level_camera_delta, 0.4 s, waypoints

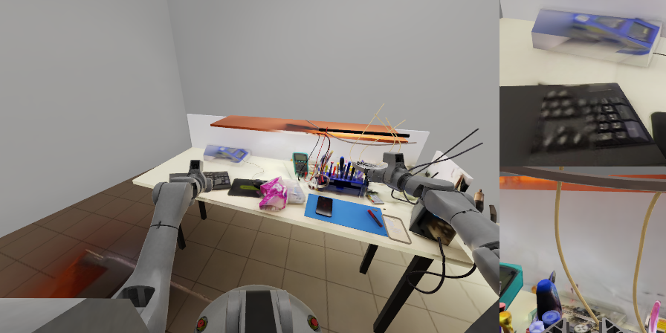R 517 399 793, -18 18 97, 98 -1 19, 19. L -211 458 750, -2 45 89, 100 1 2, 119. Base. Camera 587, 0 46 89, 100 1 0

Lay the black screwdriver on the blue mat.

R499497507500500501486 L500501500 B500500500
